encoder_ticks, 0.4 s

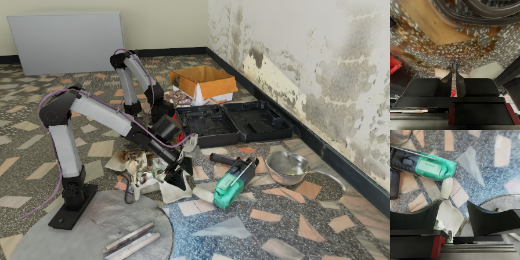R joints 18 90 54 -7 18 22, 401 -225 118, 76 -9 -65, -18 -98 -8, 75. L joints -26 80 34 -44 -1 69, 171 266 14, 0 2 -100, -100 9 1, 8. Camera 523 -958 729, -12 87 -48, 99 13 0
2249,3072,2661,1973,2254,2304,75,1753,2962,2435,1544,2038,2834,8

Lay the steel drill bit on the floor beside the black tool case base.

2290,3115,2671,2027,2344,2400,76,1746,2969,2439,1552,2043,2828,0
